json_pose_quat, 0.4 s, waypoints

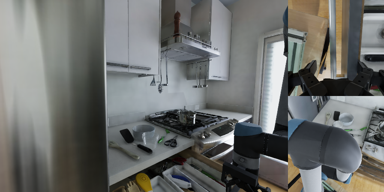R 197 219 -58, 0 0 -100, 97 26 0, 80. Camera -65 718 379, 94 -34 -7, -34 -94 0
{"arm": {"position": [0.197, 0.219, -0.058], "rotation": [0.001, -0.608, -0.794, -0.001], "gripper": 0.080}}

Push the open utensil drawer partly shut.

{"arm": {"position": [0.174, 0.213, -0.056], "rotation": [0.001, -0.608, -0.794, 0.000]}}
